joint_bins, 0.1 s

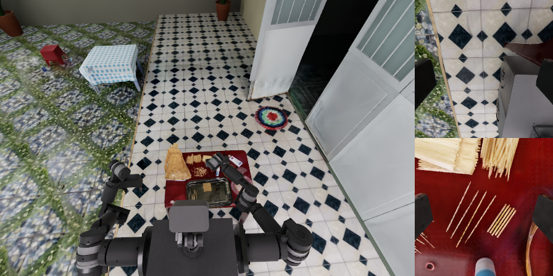R joints 161 -113 24 20 43 -66 -144, 589 -125 41, 35 5 -94, 14 -99 0, 86. L joints -120 -77 112 -114 -33 135 -39, 372 412 127, -3 -1 -100, 4 -100 1, 86. Camera -92 -48 1234, 62 -2 -79, -3 -100 0

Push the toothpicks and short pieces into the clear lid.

129 126 128 124 129 129 127 255 128 128 128 128 128 128 128 255
